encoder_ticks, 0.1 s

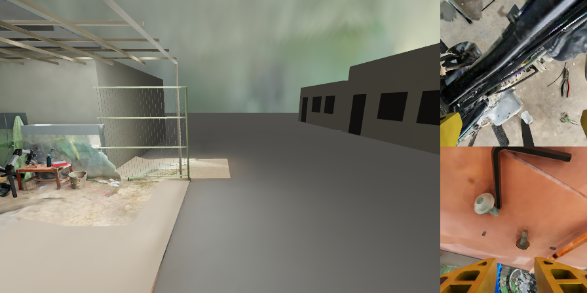R joints -55 138 117 -75 -23 65, 305 -634 44, 25 30 -92, -85 53 -6, 29. L joints 14 78 97 -84 6 10, 273 359 305, 43 0 -90, 3 -100 1, 94. Camera -4521 732 1173, 48 -85 -22, -87 -49 0
1423,3620,3375,1196,1792,2789,29,2203,2933,3149,1092,2111,2167,94

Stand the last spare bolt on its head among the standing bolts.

1405,3593,3318,1238,1732,2880,29,2203,2933,3149,1092,2111,2167,94
